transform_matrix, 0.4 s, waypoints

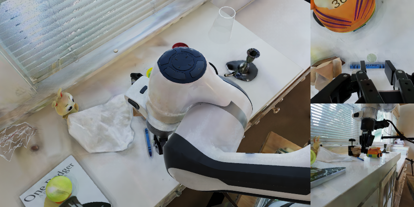R 440 28 50, 11 3 -99, -68 73 -5, 34. Camera 323 208 666, 25 -38 -89, -84 -55 0
matrix: -0.727 -0.679 0.108 0.440 -0.680 0.733 0.029 0.028 -0.099 -0.052 -0.994 0.050; gripper: 0.034

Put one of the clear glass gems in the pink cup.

matrix: -0.719 -0.683 0.127 0.439 -0.685 0.728 0.039 0.028 -0.119 -0.059 -0.991 0.014; gripper: 0.035
